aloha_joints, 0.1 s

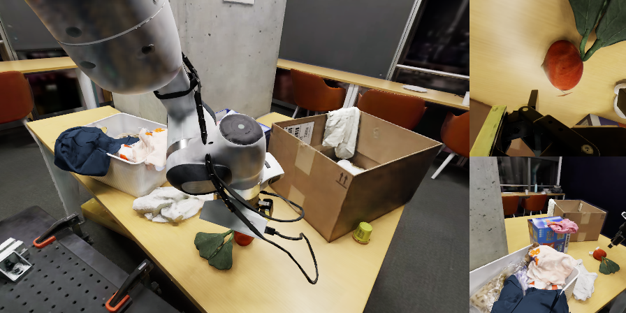R joints -42 39 21 -119 23 172 -63, 612 -213 134, 38 13 -92, -25 97 3, 88. Camera 172 -432 606, 74 44 -51, 54 -84 7
[-0.732, 0.674, 0.375, -2.080, 0.393, 3.009, -1.099, 1.00]

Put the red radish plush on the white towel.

[-0.733, 0.674, 0.378, -2.098, 0.421, 3.048, -1.114, 1.00]
